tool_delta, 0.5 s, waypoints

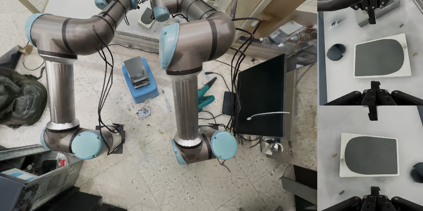R -14 757 749, -1 95 30, 46 -26 85, 0. L -147 758 820, 48 86 20, -43 43 -79, 1. Camera 838, 0 99 16, 100 0 0

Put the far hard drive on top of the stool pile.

R501506509500500500501 L495497507500500500499
